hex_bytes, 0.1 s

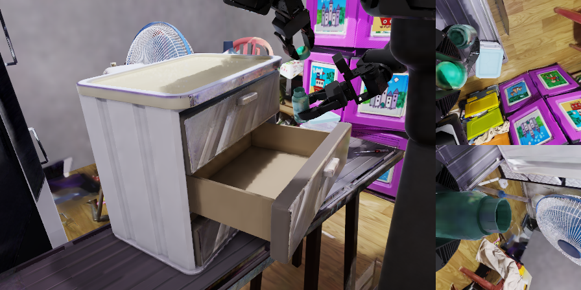R 252 315 953, -86 45 24, 12 -28 95, 53. L 245 122 933, 42 75 51, 81 -57 17, 38. Camera 457, -3 40 91, 100 7 0

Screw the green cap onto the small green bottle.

81A83C7F480A7F07C995E8097E981983A7F680BB65
